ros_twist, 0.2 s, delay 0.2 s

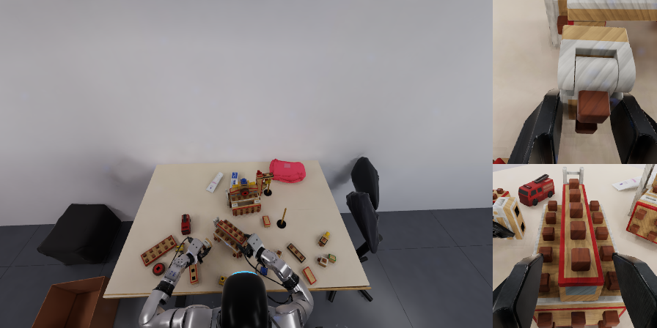R 309 14 117, 59 76 -27, 79 -61 0, 52. L 305 186 46, 70 -52 -48, -60 -80 -1, 31. Camera -61 -8 1004, 70 1 -72, 2 -100 1

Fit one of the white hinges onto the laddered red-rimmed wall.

right_twist: {linear: {x: 0.000, y: 0.000, z: 0.000}, angular: {x: 0.00, y: 0.00, z: 0.00}}
right_gripper: {position: 0.053}
left_twist: {linear: {x: 0.016, y: -0.019, z: -0.017}, angular: {x: -0.03, y: 0.00, z: 0.02}}
left_gripper: {position: 0.000}
